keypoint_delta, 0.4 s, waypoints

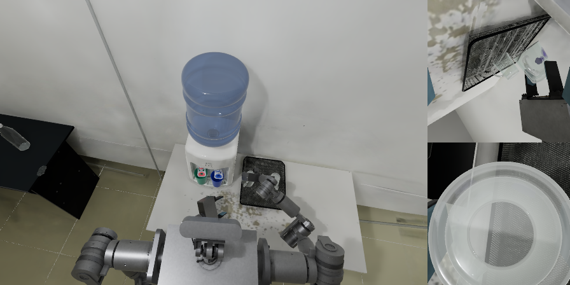R 220 1246 593, -19 86 48, 97 24 -3, 66. L 46 1247 423, 65 52 55, -20 -58 79, 82. Camera 1386, 0 83 56, 100 0 0

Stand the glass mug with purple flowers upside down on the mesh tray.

R522476536544516508534475524 L501499501499500502499505494
